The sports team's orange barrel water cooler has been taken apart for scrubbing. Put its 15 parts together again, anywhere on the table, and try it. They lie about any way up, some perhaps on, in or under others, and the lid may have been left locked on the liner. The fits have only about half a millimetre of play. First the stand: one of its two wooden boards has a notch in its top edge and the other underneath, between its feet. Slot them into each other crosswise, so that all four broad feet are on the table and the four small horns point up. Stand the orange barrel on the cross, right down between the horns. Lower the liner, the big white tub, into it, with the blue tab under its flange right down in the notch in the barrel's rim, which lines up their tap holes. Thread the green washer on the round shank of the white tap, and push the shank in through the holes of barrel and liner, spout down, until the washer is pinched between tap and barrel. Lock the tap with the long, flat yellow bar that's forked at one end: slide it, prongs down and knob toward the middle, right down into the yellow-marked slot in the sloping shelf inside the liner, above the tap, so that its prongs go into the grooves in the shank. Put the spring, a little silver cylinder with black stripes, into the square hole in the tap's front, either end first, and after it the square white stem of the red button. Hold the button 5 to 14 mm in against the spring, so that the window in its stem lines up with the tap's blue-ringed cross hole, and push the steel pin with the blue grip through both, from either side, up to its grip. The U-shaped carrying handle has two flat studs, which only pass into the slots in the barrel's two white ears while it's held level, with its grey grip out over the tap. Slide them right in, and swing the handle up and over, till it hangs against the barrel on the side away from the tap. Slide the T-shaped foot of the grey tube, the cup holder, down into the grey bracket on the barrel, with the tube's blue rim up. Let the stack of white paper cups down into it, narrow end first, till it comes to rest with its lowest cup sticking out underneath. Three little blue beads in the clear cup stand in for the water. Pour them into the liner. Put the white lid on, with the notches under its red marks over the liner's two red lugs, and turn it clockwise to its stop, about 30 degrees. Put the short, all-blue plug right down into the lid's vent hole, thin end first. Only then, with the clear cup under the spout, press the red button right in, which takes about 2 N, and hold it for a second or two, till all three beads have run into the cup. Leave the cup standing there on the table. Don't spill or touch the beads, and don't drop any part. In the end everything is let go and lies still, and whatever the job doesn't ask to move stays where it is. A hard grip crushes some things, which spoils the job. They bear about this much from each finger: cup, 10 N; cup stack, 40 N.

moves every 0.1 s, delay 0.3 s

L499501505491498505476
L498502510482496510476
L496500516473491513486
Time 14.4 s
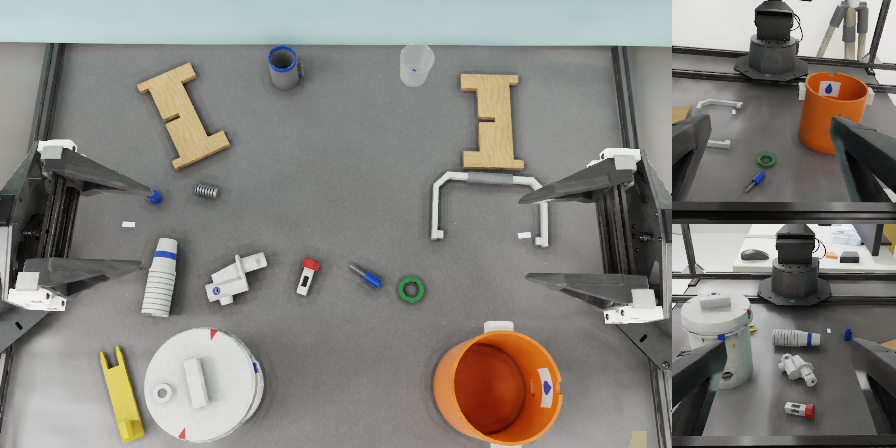C574 R542628283400502501501498600065 L457631286600501499499493400060

L496499521468488515500
L496500521466486515500
L496502521465484515500
L495504520466482514500
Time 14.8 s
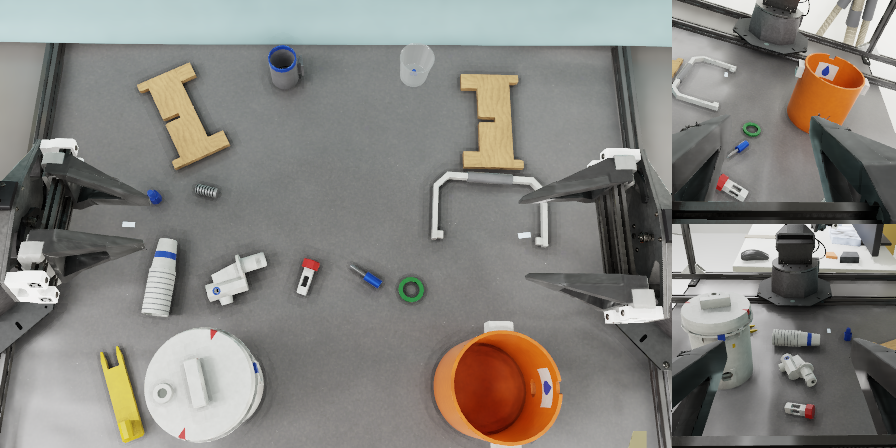C574 R542628283400502501501498600065 L455634291598520505513460409042

L495507521468481515500
L496508521470479514500
L496509522470477513500
L495511521471476513500
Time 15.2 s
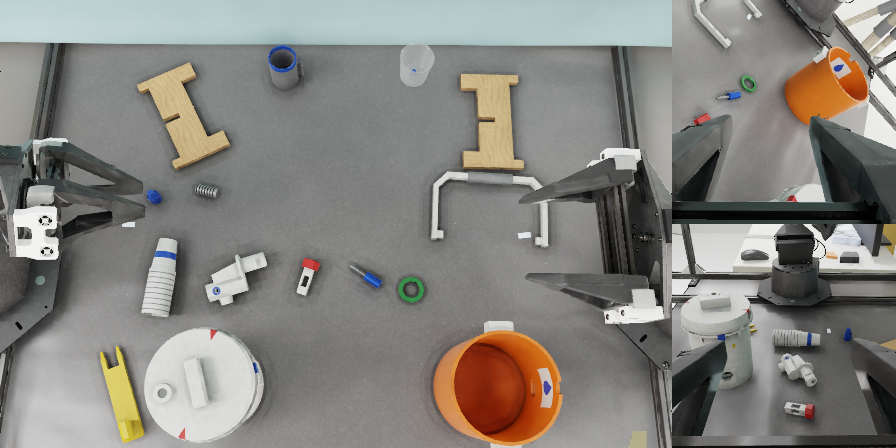C574 R542628283400502501501498600065 L453637297591539511537432436042

L495512521471475512500
L495514521472473511500
L496515521473472511500
L496516520475471511500
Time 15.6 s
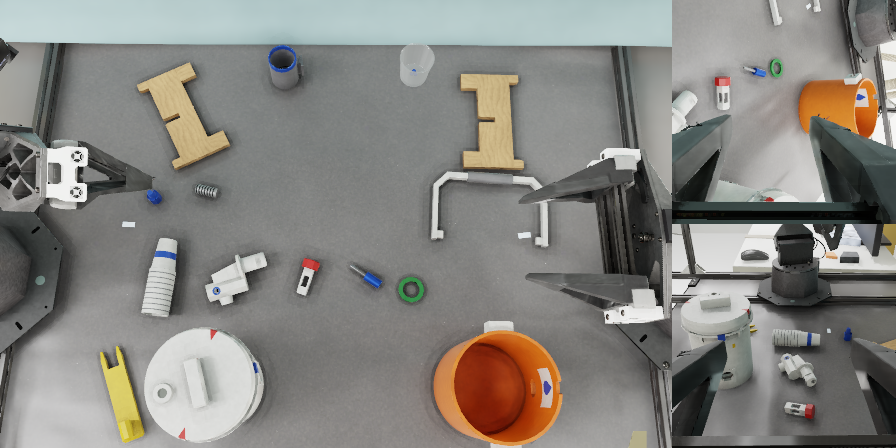C574 R542628283400502501501498600065 L451643304578560517562424482042

L495517520476470511500
L495519520477469510500
L495521520478468510500
L495521521480467510500
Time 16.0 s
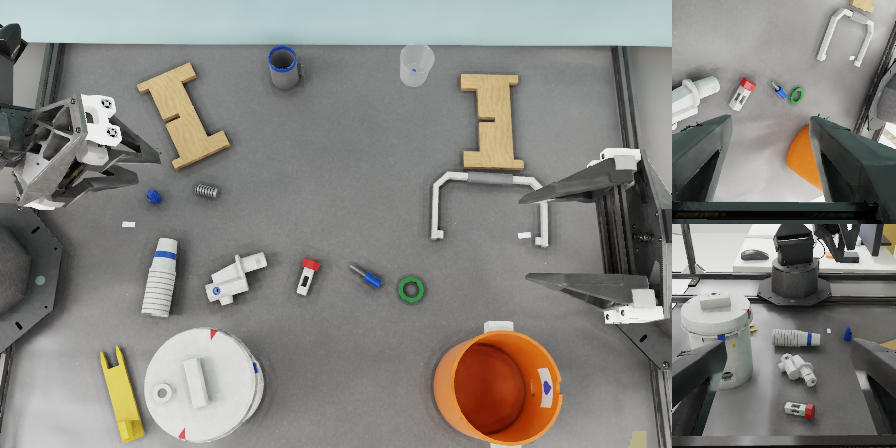C574 R542628283400502501501498600065 L449652311560578518569439539042

L495523520480466510500
L495524520482465510500
L495525520483465510500
L495525519485464510500
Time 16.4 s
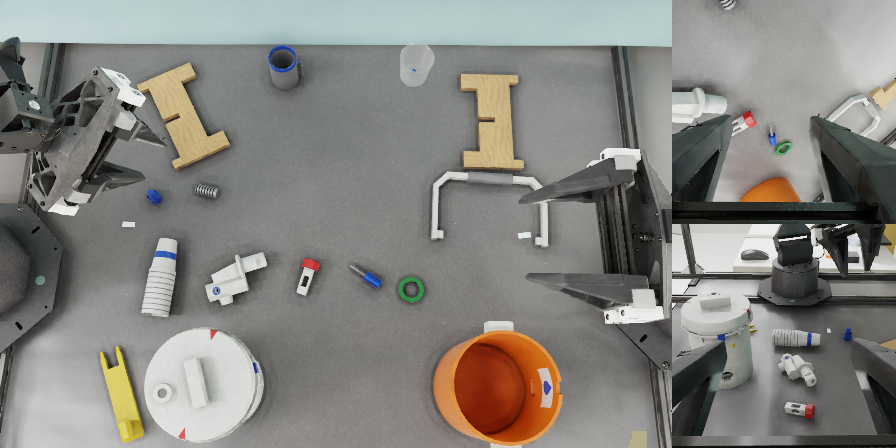C574 R542628283400502501501498600065 L447660316543589517553460575042

L495527519485463511500
L494529519487463511500
L494530520488463512500
L494529518490464512500
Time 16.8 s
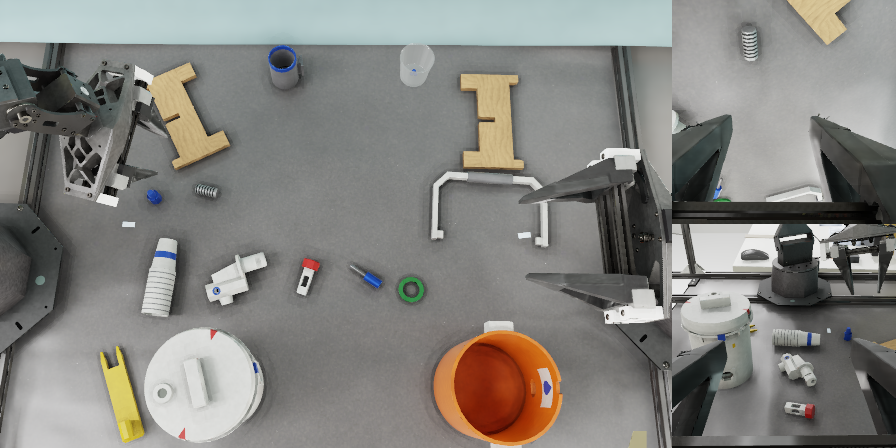C574 R542628283400502501501498600065 L446671322524596511515485598042

L494528517491466511500
L496527514494475508500
L497526511496483506500
L500515507499492503500
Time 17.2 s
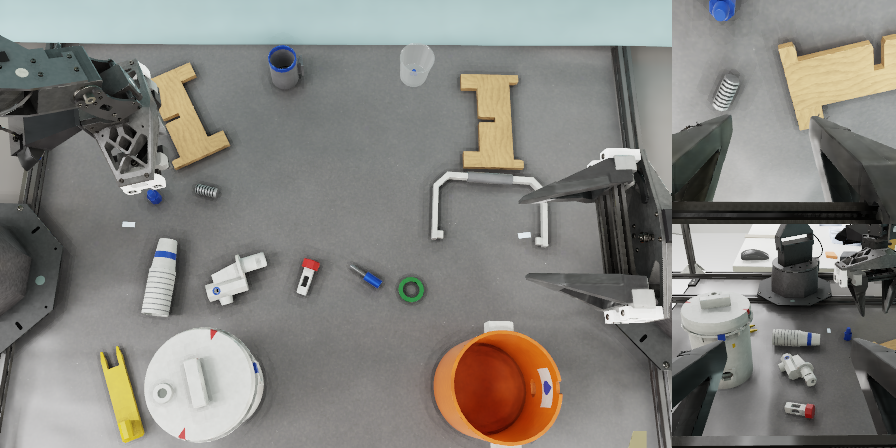C574 R542628283400502501501498600065 L443684327505600504471498596042

L501504504500496500500
L501497503
L500496503
L500496503
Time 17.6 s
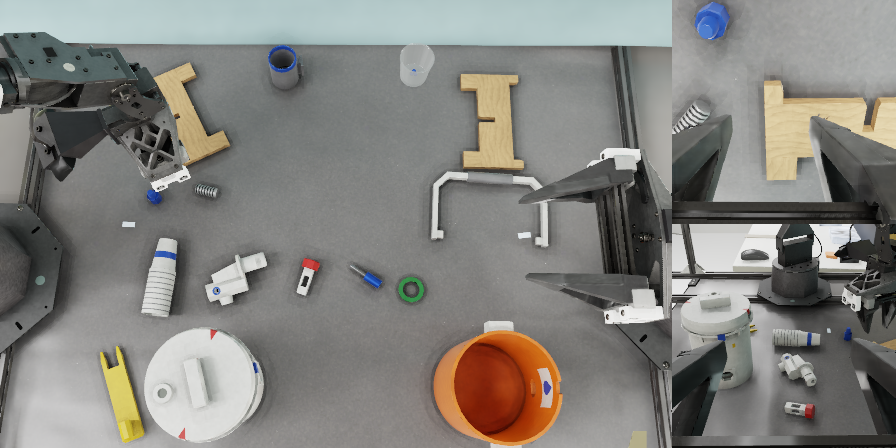C574 R542628283400502501501498600065 L443691329499600500458499591042

L500496503
L501496502
L500497501
L501497501
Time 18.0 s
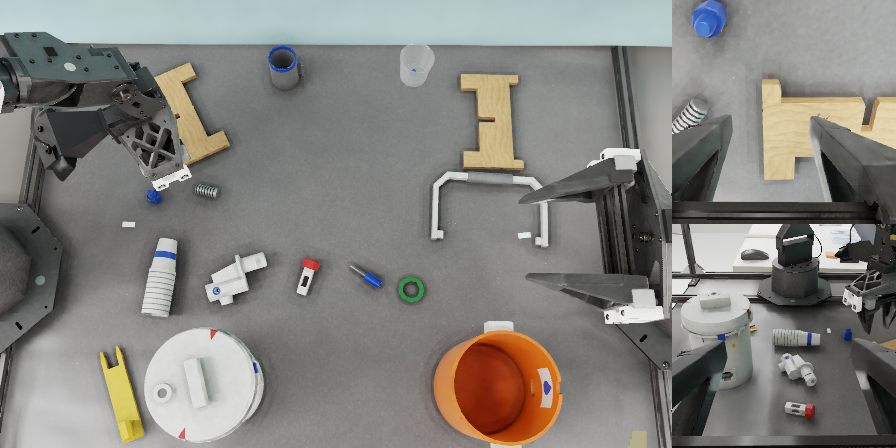C574 R542628283400502501501498600065 L443691330499600500457499590042

L501497500
L501498500
hold
hold
